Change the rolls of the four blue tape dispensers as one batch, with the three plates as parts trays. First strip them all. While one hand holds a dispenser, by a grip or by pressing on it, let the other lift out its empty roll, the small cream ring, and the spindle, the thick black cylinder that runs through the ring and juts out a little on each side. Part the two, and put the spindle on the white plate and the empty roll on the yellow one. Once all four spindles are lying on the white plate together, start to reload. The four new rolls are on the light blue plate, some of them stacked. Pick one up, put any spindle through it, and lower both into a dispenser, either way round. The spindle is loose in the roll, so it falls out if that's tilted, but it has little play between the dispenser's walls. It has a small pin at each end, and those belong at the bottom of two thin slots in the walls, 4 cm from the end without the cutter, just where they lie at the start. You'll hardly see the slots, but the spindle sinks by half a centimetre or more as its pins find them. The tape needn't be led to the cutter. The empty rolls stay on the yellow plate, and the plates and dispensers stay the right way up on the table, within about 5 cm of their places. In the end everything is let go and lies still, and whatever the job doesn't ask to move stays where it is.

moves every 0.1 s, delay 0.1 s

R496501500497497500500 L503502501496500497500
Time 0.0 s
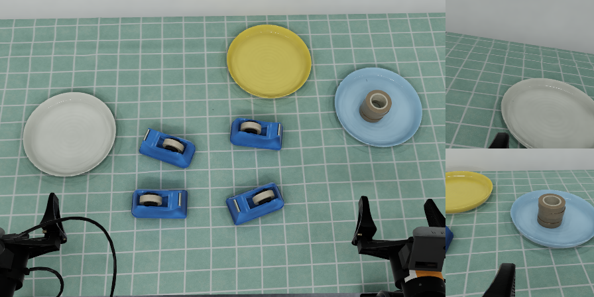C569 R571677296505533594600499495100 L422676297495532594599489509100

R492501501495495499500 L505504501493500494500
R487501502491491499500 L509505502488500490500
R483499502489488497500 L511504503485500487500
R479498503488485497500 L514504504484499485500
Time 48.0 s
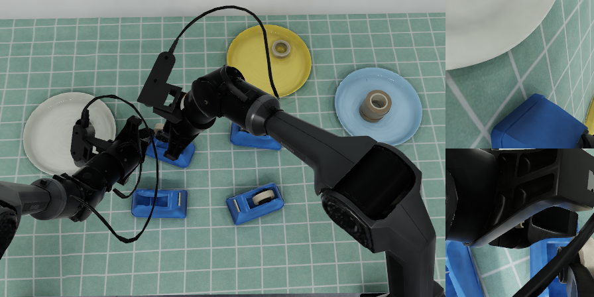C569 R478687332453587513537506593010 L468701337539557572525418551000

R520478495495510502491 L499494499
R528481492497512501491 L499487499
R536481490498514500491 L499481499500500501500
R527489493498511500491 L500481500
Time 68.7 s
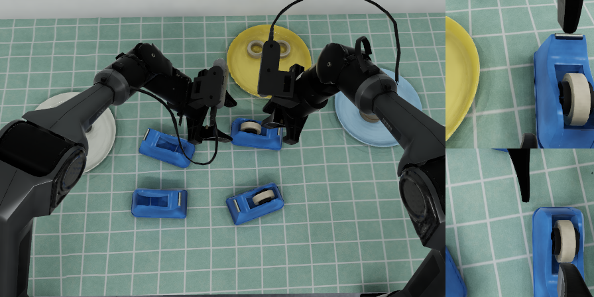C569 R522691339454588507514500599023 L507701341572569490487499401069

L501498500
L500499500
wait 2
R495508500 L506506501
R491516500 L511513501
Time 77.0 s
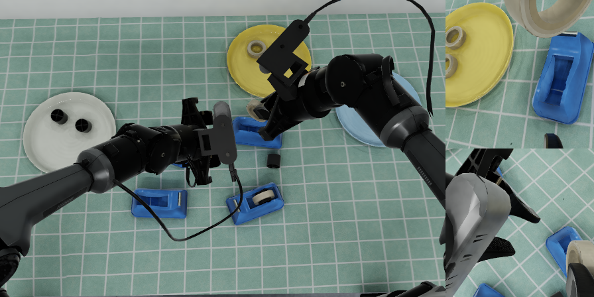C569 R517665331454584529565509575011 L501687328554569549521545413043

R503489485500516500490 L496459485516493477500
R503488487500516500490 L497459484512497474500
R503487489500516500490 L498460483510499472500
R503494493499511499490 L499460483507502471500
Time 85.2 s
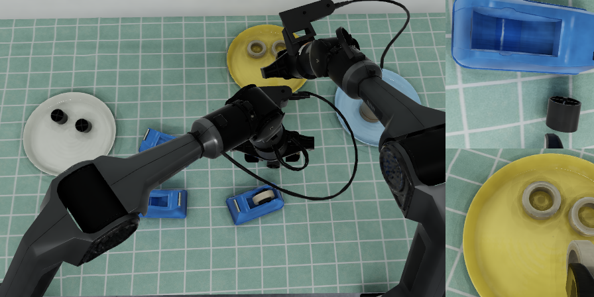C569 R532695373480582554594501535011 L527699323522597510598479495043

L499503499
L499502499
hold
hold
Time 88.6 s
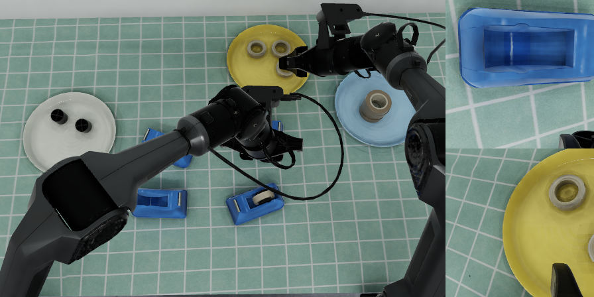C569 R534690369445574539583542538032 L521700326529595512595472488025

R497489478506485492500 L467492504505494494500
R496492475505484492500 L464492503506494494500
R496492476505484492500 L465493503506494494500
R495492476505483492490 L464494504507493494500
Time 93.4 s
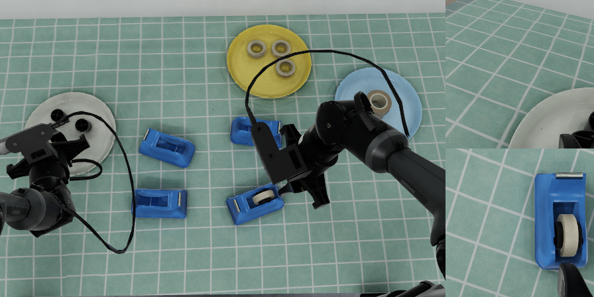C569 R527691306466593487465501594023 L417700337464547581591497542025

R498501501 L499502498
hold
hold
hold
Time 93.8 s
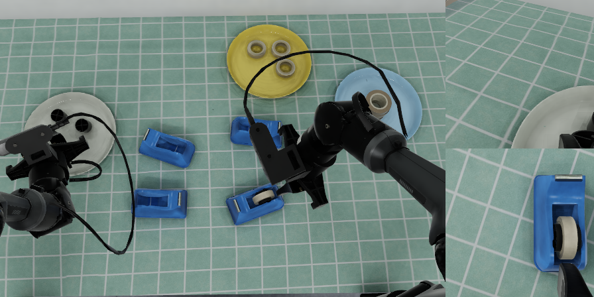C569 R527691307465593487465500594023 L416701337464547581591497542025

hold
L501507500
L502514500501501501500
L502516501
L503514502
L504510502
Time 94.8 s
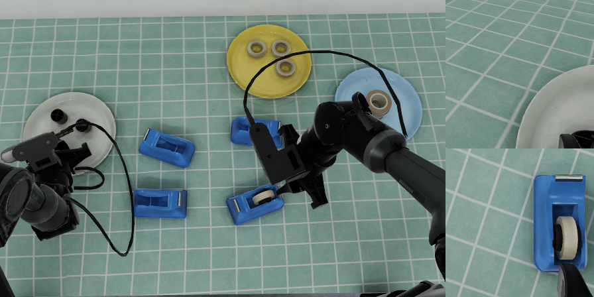C569 R527691307465593487465500594023 L415708337462546580590499543025

L504500501501500499517
L504499502501501499509
L503499502
L502499502
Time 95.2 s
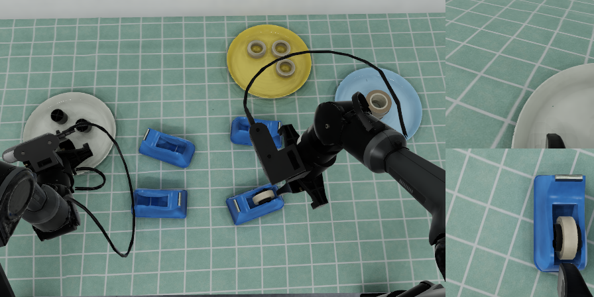C569 R527691307465593487465500594023 L416709337463546581591499542041

L501499501
L502491497
L503482493
L510473489502505498500
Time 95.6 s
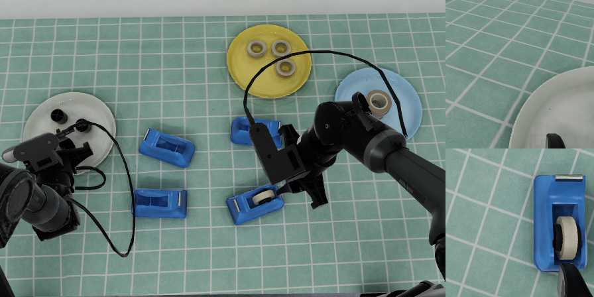C569 R527691307465593487465500594022 L417705337464544582591496542041

L514469486503509496500
L524474483502514495500
L533480482501519495500
L526490487500515497500
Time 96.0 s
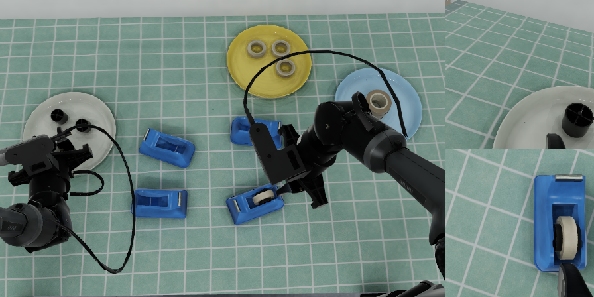C569 R527691307465593487465500594022 L424695333477542588595490530041

L528494486499516497528
L533494484499519497528
L540494481499522497515
L542495479498524498500
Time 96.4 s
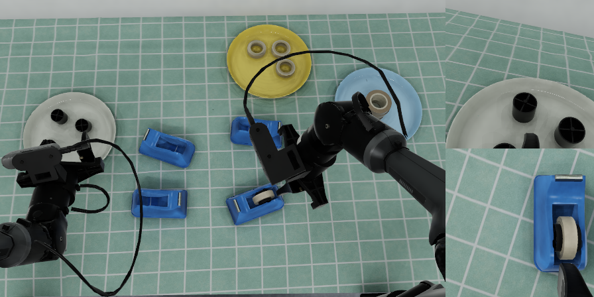C569 R527691307465593487465500594022 L434692328496541591599487510069

L528498485498516499500
L528499485498516500500
L533500483498518500500
L525500485498514500500
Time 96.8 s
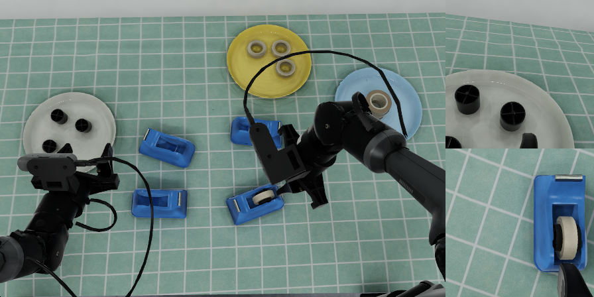C569 R527691307465593487465500594022 L445691324515542589598485490069

L528501484498516500500
L533501482498518501500
L526501486498515501500
L528501485498516502500
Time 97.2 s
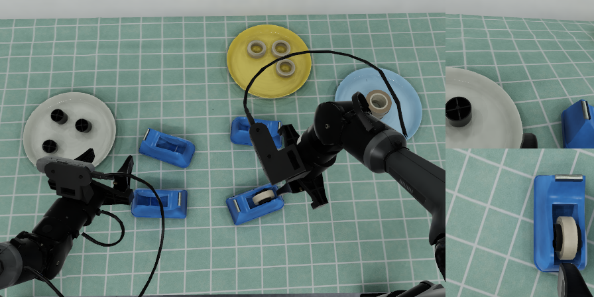C569 R527691307465593487465500594022 L455691319531543585595485473069

L533501484498518502500
L526500488499514501500
L529499488500516501500
L534499486499518502500
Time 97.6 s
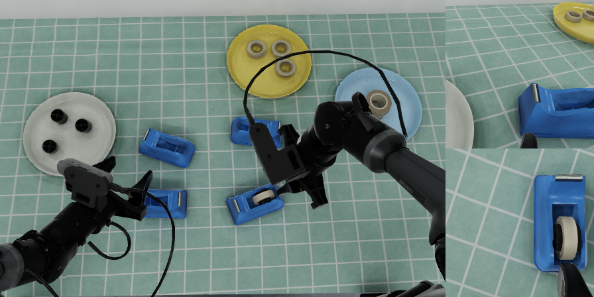C569 R527691307465593487465500594022 L463691315544545578589486458069

L527500489499514502500
L529503488499515503500
L533504486499518504500
L526503489499514503500
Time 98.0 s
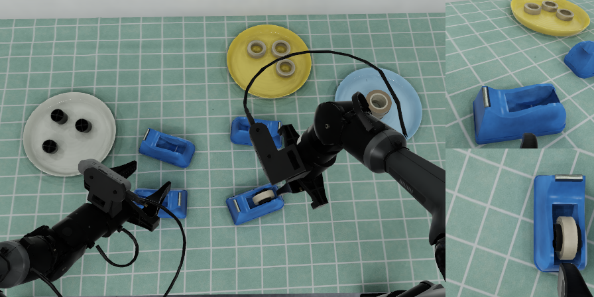C569 R527691307465593487465500594022 L474692311557546568580487442069

L528504488500515504500
L532505486500517505500
L525504490500514504500
L527505488500515505500
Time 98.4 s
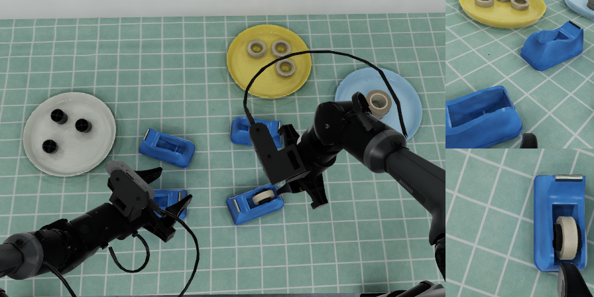C569 R527691307465593487465500594022 L484693306567548557569490428069

L532507486500517506500
L525505490500513505500
L525506490501514505500
L524508490501514505500
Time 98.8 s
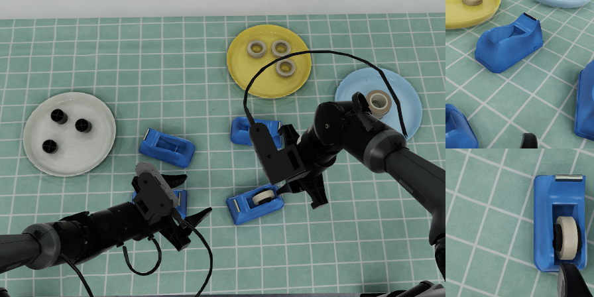C569 R527691307465593487465500594022 L493695302573552544555493417069

L525508490501514505500
L516505494501509504500
L513506496501507504500
L511508497500506504500
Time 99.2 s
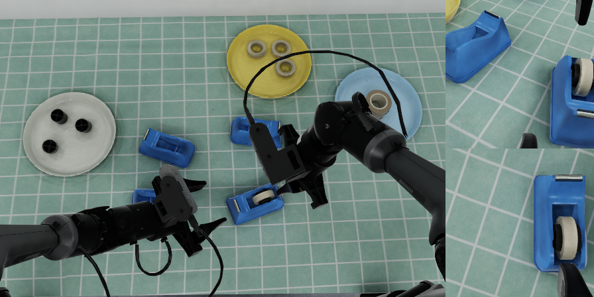C569 R527691307465593487465500594022 L499697300576554536546496411069

L512509498500506504500
L510508498501505504500
L508507498501504504500
L507506499501504503500
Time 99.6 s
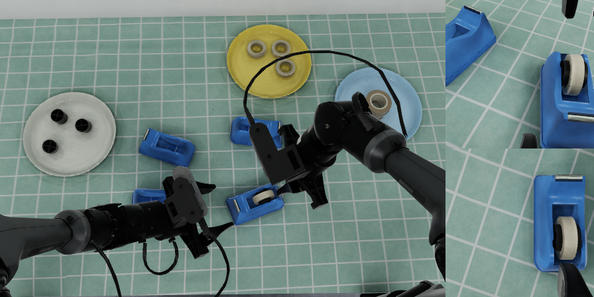C569 R527691307465593487465500594022 L503700298576557531540497409069

L507505500501504503500
L508505500501505503500
L506504500501504503500
L503503500
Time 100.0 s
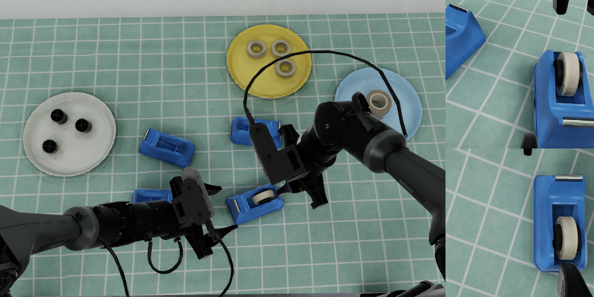C569 R527691307465593487465500594022 L505701298576558528536498407069

L501502501
hold
hold
hold
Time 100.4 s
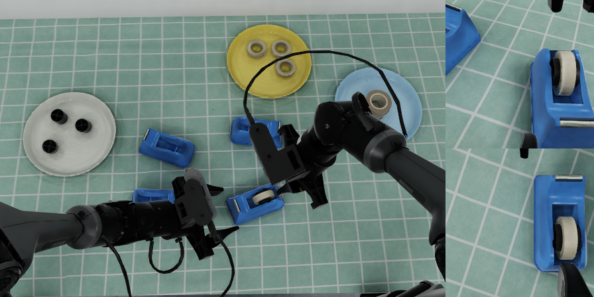C569 R527691307465593487465500594022 L505701298576559528535498406069

hold
hold
hold
hold
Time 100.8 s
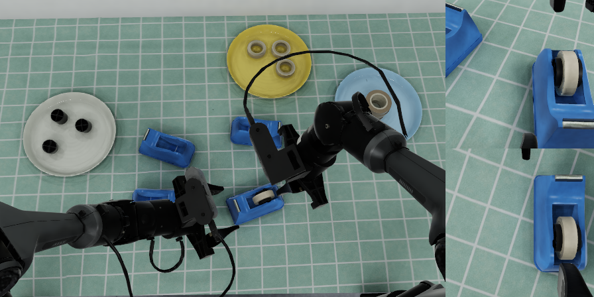C569 R527691307465593487465500594022 L505701298576559528535499406069

R497508499 L506506503
R493516497500500501500 L511512506
R491521496 L514515508
R492522495 L515514508
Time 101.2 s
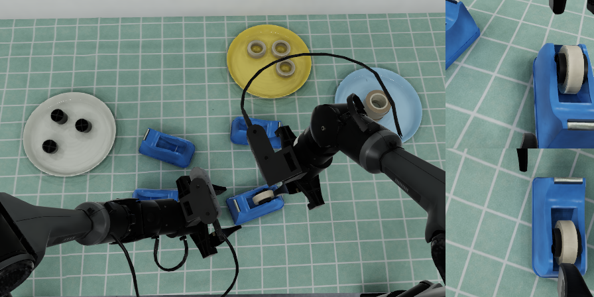C569 R525695306465593487465500594022 L507706299575561527535499406069

R495515496 L511508506
R496513497 L509506505
R497512497 L509505504
R498510497 L507503503
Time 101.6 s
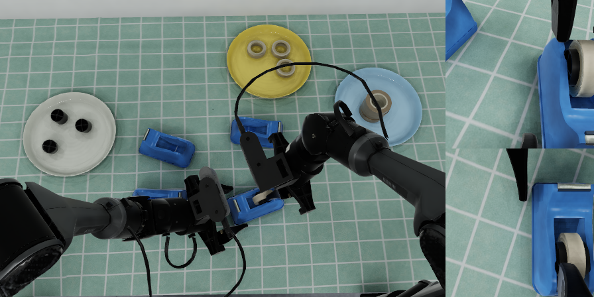C569 R523700306464593488465499594022 L510710301575561527535499406069

R500506497 L504499503
R501503497 L503497502
R501504497499501500491 L502496502501500497473
R500507497499501500491 L502496502501500497473
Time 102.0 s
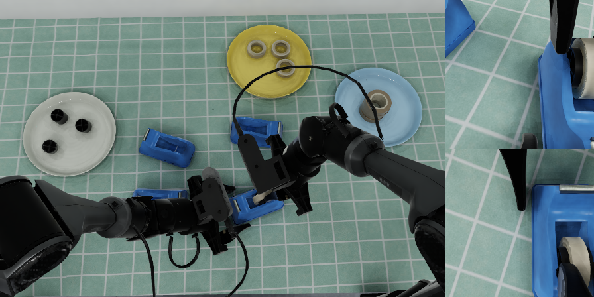C569 R522701306464593488466499594018 L511710301575561527535499406057

R500506497499500500495 L501497502501499498487
R501504497 L501497502501499498493
R501503497499500499493 L500497502501500499493
R501503497499500499493 L500498501500500499493
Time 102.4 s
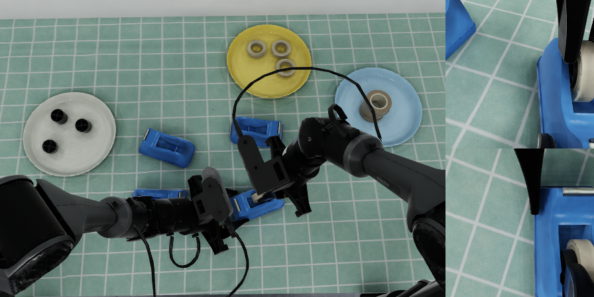C569 R522702306464592488466499594011 L511710301575560527535499406051

R501503497 L501498501
R502503497 L501498500
R502503497 L501498500
R501500497 L501498500
R501497496 L500498500
R501494496 L501498500
R501493497
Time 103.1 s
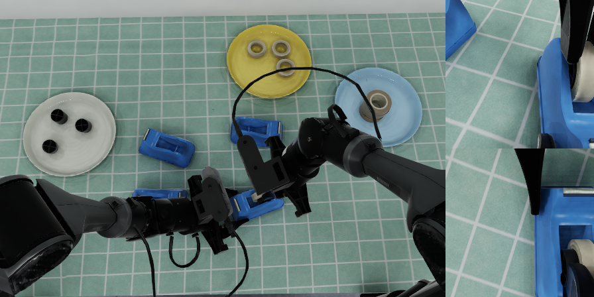C569 R522702306464592488466499594010 L511710301575560527535499406051

R501493499
R501493501
R501493502
R501493502
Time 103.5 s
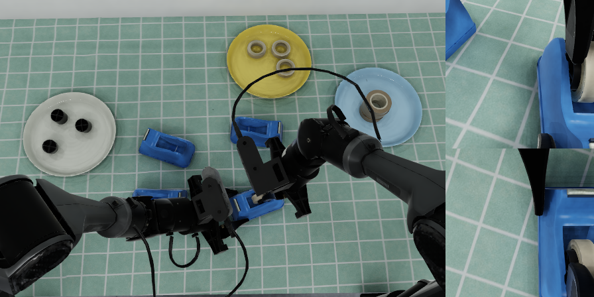C569 R522702305465593487466500594010 L511710301575560527535499406051

R501493503
R500493503
R500494503
R500496503
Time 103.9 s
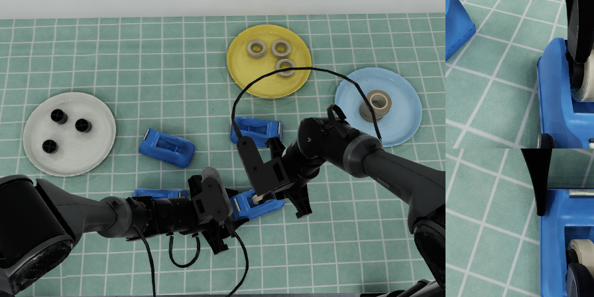C569 R522701305465593487465500594010 L511710301576560527535499406051

R500498502
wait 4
R501498501
R501496502
R501491501
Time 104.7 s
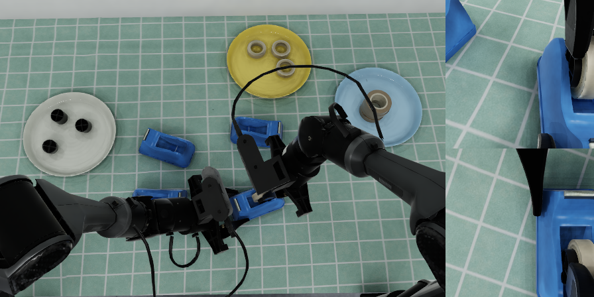C569 R522700306464593487465499594011 L511710301576559527535499406051

R500487500
R500484499498500499490
R501482499497500499490
R501478500493505498490
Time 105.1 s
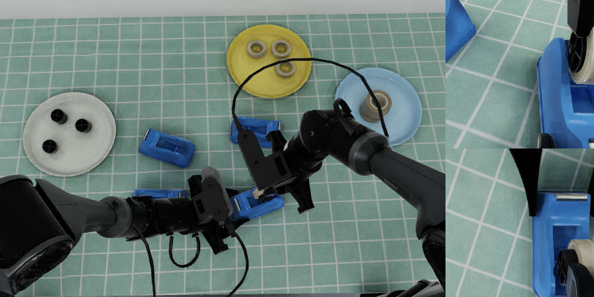C569 R522694306465592486465500594011 L511710301576559527535499406051

R501475500491509498490
R500475502492516500490 L500500500500500500522
R499477503495520502490 L500500500500500500522
R498479507497523504490 L493494498500500500512
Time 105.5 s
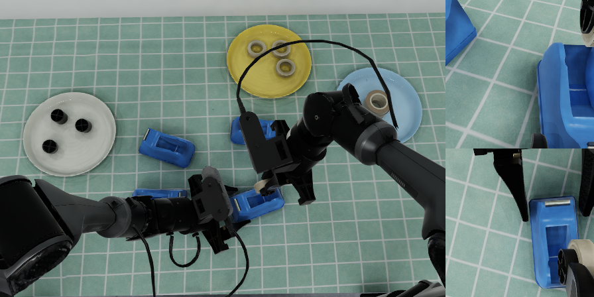C569 R522686307463592485478508597011 L512709301577558528535499406070

R496479510499524505490 L486490496
R495479512499525506490 L479481494501500501500
R495479513499525506490 L474478492503500501500
R495480514500524505490 L475474496506499498500
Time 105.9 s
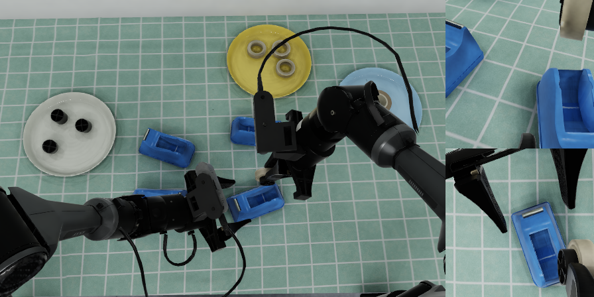C569 R522680310457590494504508600011 L509699301579553530535501406071

R495481515500524505490 L477471501509498495500
R496486512500518504490 L483481502508499496500
R496486513501518504490 L486478505510498495472
R495484515502520505490 L486474508511497494472
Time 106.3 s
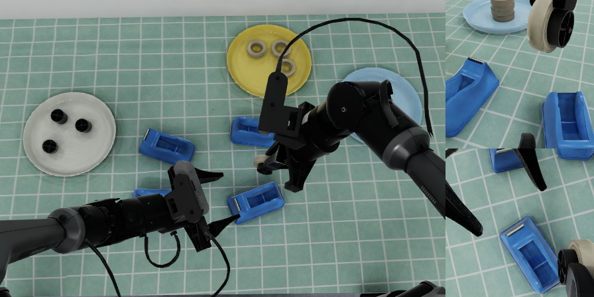C569 R521675313454589503525510596011 L504688302583544536536508407058

R495487512502515504490 L488482506508498496485
R496486514503517504490 L488481508509497495500
R496485515503519504490 L487477510511497494500
R496482518503523504490 L487470512514496493500
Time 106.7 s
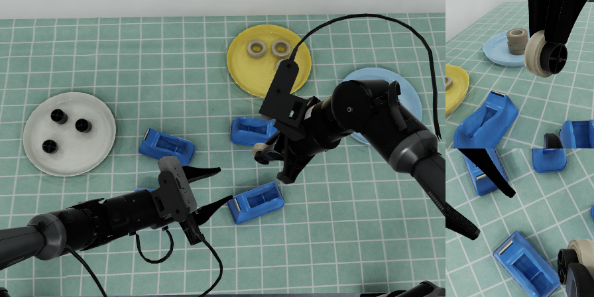C569 R520669317453587515547510588011 L501676305585528544540517410043

R496480519503524504490 L488467514515495493500
R495480518503524504490 L489467515515495493500
R495481517504522504490 L491471515514495494500
R496486513503516503490 L493481511510496496500
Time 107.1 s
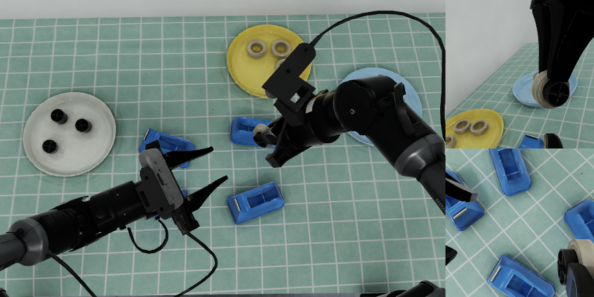C569 R519664322456586527566510574011 L499664310585513551546528416043

R496488510503512503490 L502491513506497499500
R496490508503509502490 L509498515502497500500
R496491507503508502490 L512502516
R497491506503507502490 L512507513499498502500
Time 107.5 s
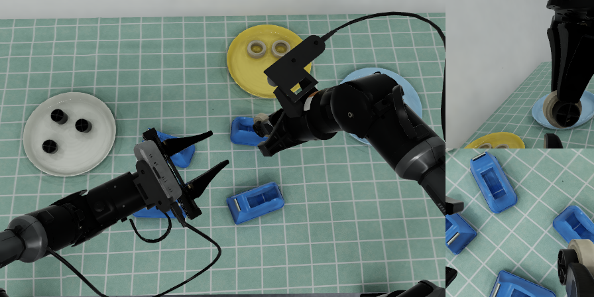C569 R519662324460585533575511565011 L502659314584506554550531419043

R497492505503505502490 L510510510499498503500
R496493505503504502490 L508511509499498504500
R496494505504504501490 L507512508498499504500
R496494505504503501490 L507512508498499504500
